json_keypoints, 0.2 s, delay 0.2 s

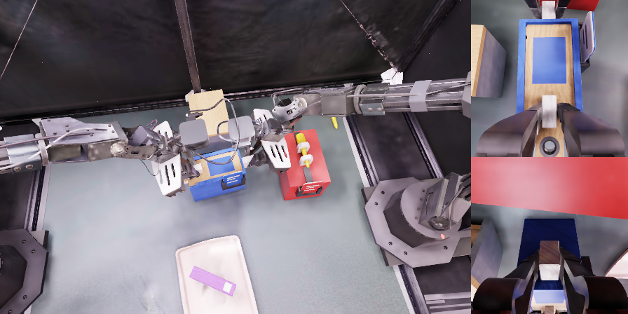R 178 -110 80, -7 50 -86, -99 -14 0, 18. L 160 18 113, 7 -47 -88, -99 -13 -1, 13. Camera -122 -38 732, 43 -6 -90, -14 -99 0
{"right": {"points": [186.2, -170.0, 183.8, 196.6, -107.8, 80.0, 159.1, -113.0, 80.0]}, "left": {"points": [151.3, 74.9, 218.5, 143.2, 15.9, 113.0, 176.3, 20.1, 113.4]}}

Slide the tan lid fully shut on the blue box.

{"right": {"points": [185.6, -168.8, 183.6, 202.7, -105.6, 79.8, 151.7, -112.7, 79.9]}, "left": {"points": [151.8, 68.7, 223.3, 138.9, 6.7, 118.9, 183.6, 12.3, 119.8]}}
